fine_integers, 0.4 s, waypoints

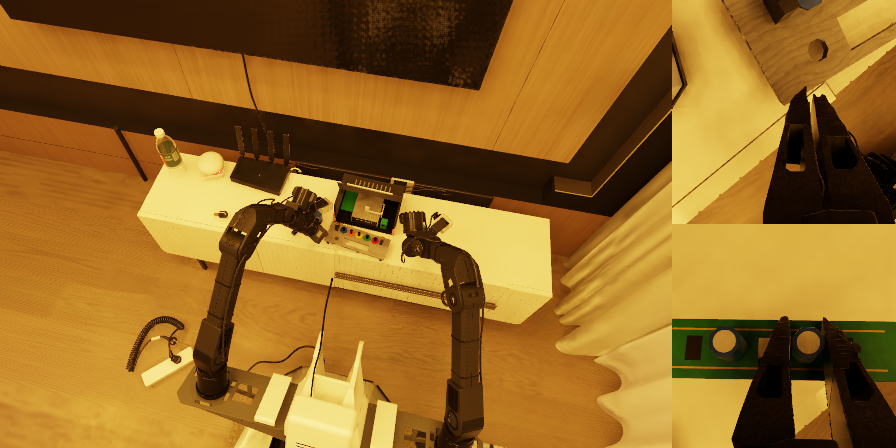R 503 -214 114, 59 -46 -67, -61 -80 1, 15. L 464 143 71, 29 -48 -83, -59 -77 24, 0. Camera -202 -51 1320, 49 12 -86, 24 -97 1
50274,-21380,11392,25097,-8413,11176,1469,46416,14327,7110,25631,-7750,6156,0

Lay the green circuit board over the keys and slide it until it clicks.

49742,-15006,12638,26031,-6874,11852,0,46699,13513,4977,25654,-7695,6005,0
